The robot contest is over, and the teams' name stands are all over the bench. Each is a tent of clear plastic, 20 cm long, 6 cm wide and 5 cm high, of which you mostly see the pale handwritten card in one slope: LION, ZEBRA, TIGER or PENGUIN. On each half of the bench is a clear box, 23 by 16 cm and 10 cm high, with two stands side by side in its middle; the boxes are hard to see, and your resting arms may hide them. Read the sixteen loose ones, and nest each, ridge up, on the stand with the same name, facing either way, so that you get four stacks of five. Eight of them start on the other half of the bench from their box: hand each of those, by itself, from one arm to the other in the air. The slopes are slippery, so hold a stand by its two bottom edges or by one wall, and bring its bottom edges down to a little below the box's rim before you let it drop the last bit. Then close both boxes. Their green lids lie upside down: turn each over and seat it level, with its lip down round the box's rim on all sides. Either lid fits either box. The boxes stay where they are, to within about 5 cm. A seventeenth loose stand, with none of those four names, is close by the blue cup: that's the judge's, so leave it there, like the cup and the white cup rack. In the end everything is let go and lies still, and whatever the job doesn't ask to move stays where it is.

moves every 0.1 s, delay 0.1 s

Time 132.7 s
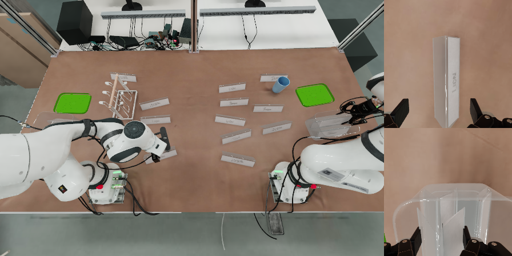C569 R727716347482598497516500401062e662576298 L447711293500600500531500405089e372566248

R500499500500500500506
hold
hold
hold
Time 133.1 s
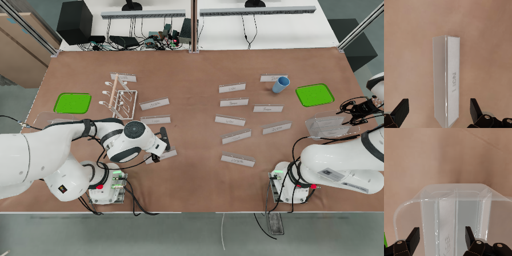C569 R727716347482598497516500401069e662576298 L447711293499600500531500405089e372566248

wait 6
R500486500
R500471500
R496458499
R491449496500500499500
R480449493500500497500
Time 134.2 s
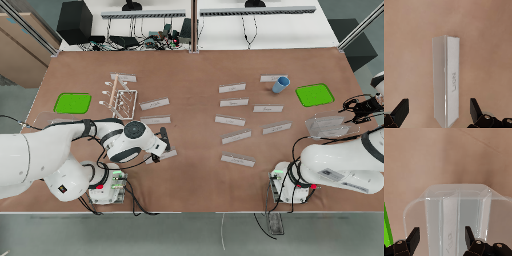C569 R728711349482598498517501401069e661575296 L447711293499600500531500405089e372566248

R470453492499500495500
R457466490499500495500
R447477488499499495500
R443487487499499495500
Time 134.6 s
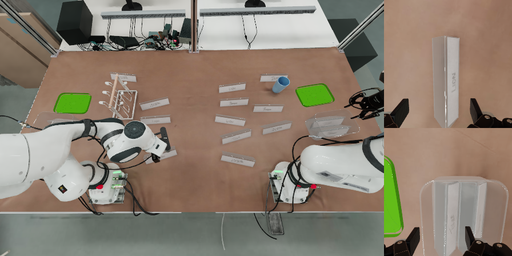C569 R723698349485599499518502402069e655569286 L447711293499600500531500405089e372566248

R444494487500499495500
R445497489500500494500
R446498489500500494500
R446497490501500494500
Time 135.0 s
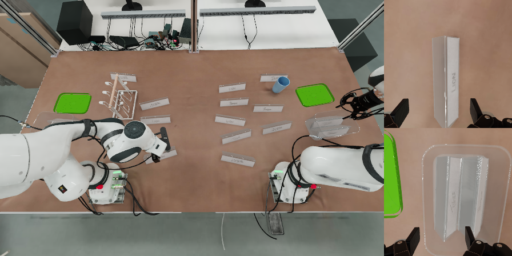C569 R708696347488599498520500402069e648566275 L447711293499600500531500405089e372566248

R447497491501499494500
R447496490502499493500
R448496490502499493500
R448496490502500493500
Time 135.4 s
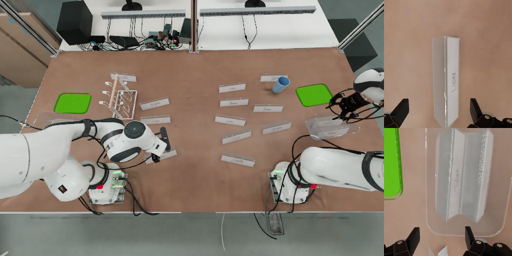C569 R694697346491600498522500402069e643565266 L447711293499600500531500405089e372566248

R448496490502500493500
R449496491502500493500
R450497491502499493500
R450497491502499494500
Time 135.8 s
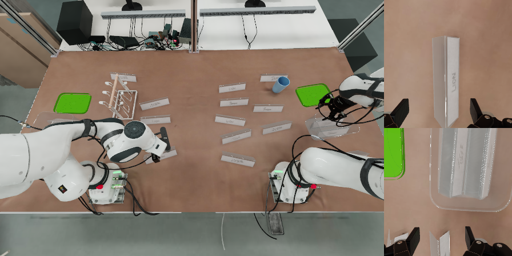C569 R679696345495600498523500403069e638565257 L447711293499600500531500405089e372566248

R451497491502500494500
R452497491502501495500
R452497491502501496500
R451498491502501497500
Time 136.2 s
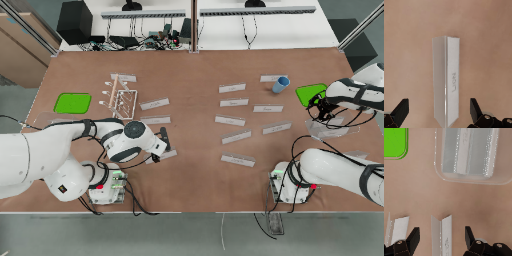C569 R665696344498600498525499403069e634566250 L447710293499600500531500405089e372566248

R450498491502502498500
R449502491502502499500
R449505491502502499500
R464505492502502499500
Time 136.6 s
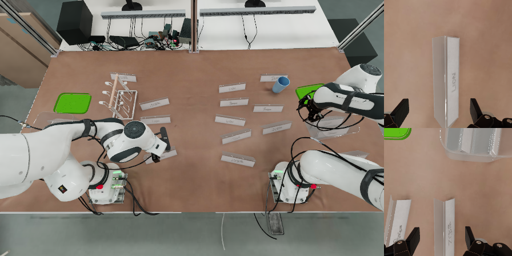C569 R651697343499600498525499403069e633567245 L447710293499600500531500405089e372566248

R470511493503502499500
R476515494503503499500
R477517494502503499500
R482514495502502499500
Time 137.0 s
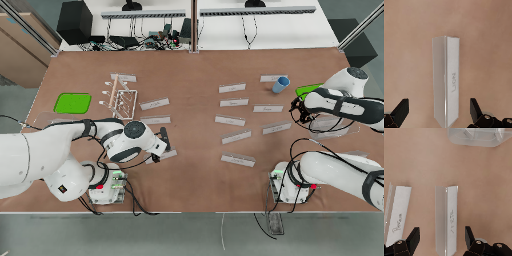C569 R643700342499600499525499403069e633567244 L447710293499600500531500405089e372566248

R485515496
R488516497
R490517498
R490517498
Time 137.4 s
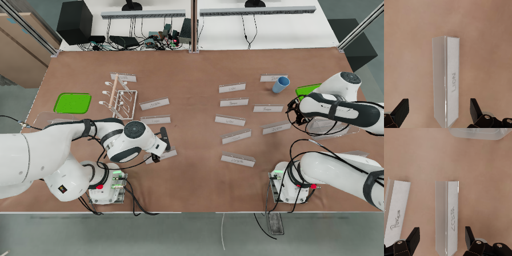C569 R640703341500600501526501403069e633567245 L447711293499600500531500405089e372566248

R490517498
R490516498
R490516498
R490515498
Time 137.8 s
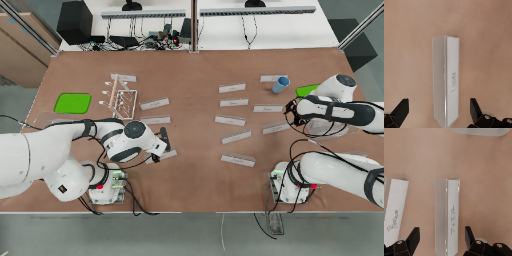C569 R639706341500600501526501403069e633566248 L447711293499600500531500405089e372566248

R491512498
R492509498
R492507498
R493506499
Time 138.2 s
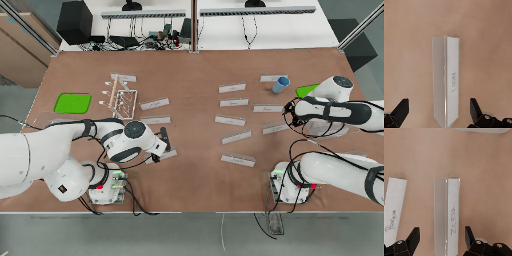C569 R638708341500600501526501403069e633566251 L447711293499600500531500405089e372566248

R494505498
R496504498
R498502499
hold
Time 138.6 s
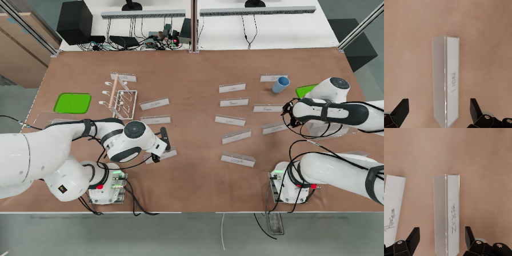C569 R637709341500600501524501403069e633566252 L447711293499600500531500405089e372566248

hold
hold
R506511501500501500519 L501511499
R511523501500501500519 L502522498
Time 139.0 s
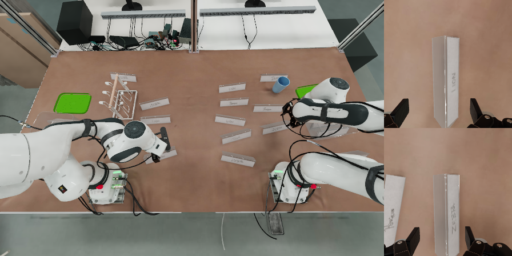C569 R636710341500600501524501403069e633566253 L447711293499600500531500405089e372566249

R516534501499501500519 L503533497
R520541500498501500508 L503540497
R523542501 L500544498
R524539502 L499541501
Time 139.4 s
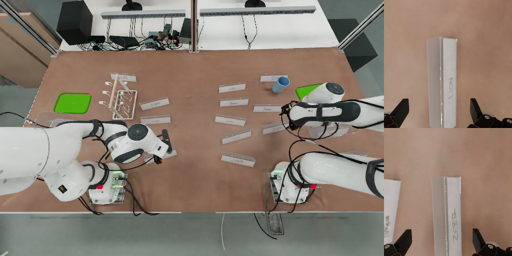C569 R638718341500600502522502402088e634565263 L449718292500600499531499405089e379566255

R522531503498498500500 L499532502
R520525505498497500500 L500525502
R518519507499497500500 L502519502
R517516507499497500500 L503515502
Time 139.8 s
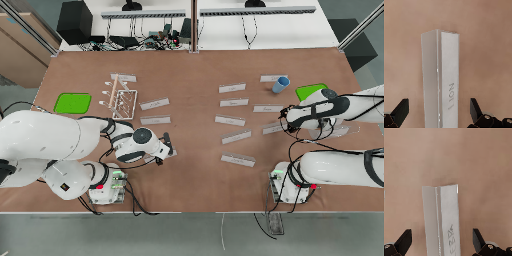C569 R642727341500600501520501402088e636566278 L448728292498600499531499405089e389567266

R516514506499497500500 L503512501
R515512505499497500500 L503510501
R513511505499497500500 L503509502
R511510505500497500500 L502509502
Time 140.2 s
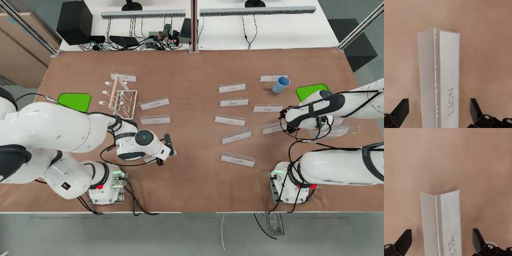C569 R644731341500600500520500402088e638567285 L448732291498600499531500405089e393568272

R510510504500497500500 L502509502
R510509503500497500500 L502509501
R509507503499497500500 L503506499
R509504504499497500500 L504503498
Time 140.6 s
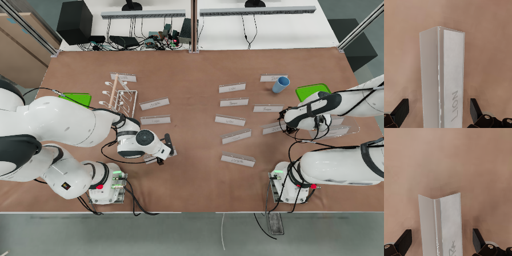C569 R644734342500600501520501402088e638568289 L447734293498600500531500405089e395570277

R509502504500497500500 L504501497
R509500504500497500500 L504499497
R509500503500497500500 L503499497
R509500503500497500500 L503499497
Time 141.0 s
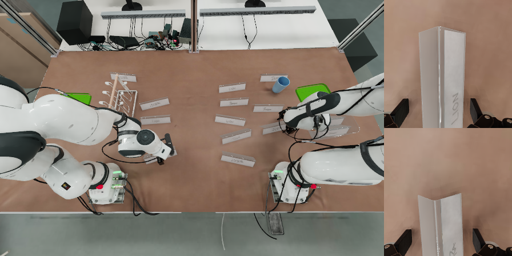C569 R645735342500600500521500402088e638569291 L448735293498600499532500405089e396570278

R508500502 L502499497
R506500501 L500499498
R503501500
L498500499
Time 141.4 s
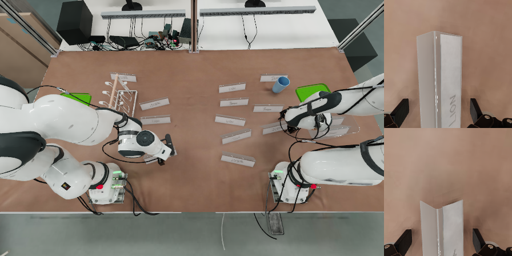C569 R647735343500600501523501403088e639569291 L449735292499600500531500405089e396570278

L497500499
L497500499
L498500500
hold
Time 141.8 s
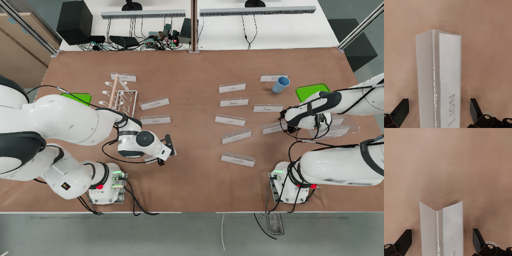C569 R647735343500600501523500403088e639569292 L449735292499600500531500405089e396570278

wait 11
R499500500
R499502500
R499503500
R499504500
R499505500
R499506500
R499507501
R500507501
R500507502
R500507502
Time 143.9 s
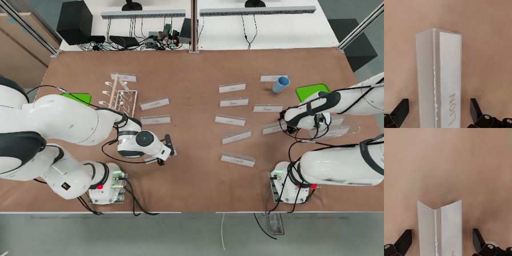C569 R646736342500600499523499403088e639569293 L448735292499600500531500405089e396570278

R501507503
R501507503
R501507503
R501508502
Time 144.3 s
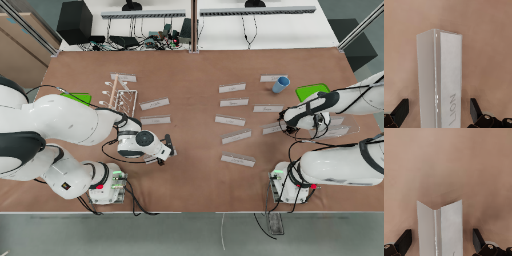C569 R646737342500600499523499403088e639570294 L449735292499600500531500405089e396570278

R501508501
R501508501
R502508500
R502508500
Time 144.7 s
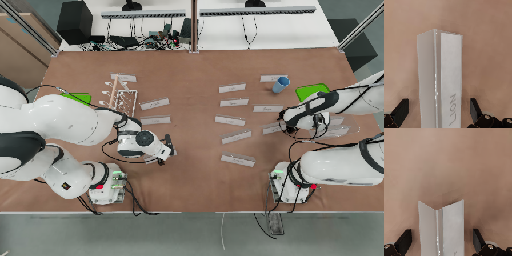C569 R646737343500600500523500403088e639570294 L449735292500600500531500405089e396570278

R500500500
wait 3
R500496500
R500493500
R500493500
R500493500
R500493500
R500493500
R500493500
R500493500
R500494499
R500496499
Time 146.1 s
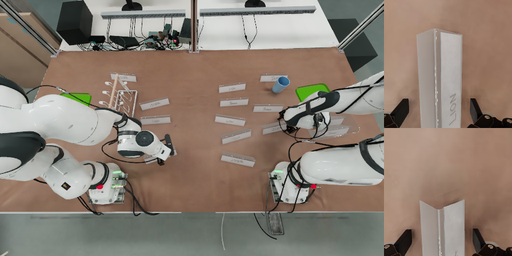C569 R646736343500600500523500403088e639570293 L448735292499600500531500405089e396570278

R500498497
R500500496
R500501496
R500501497
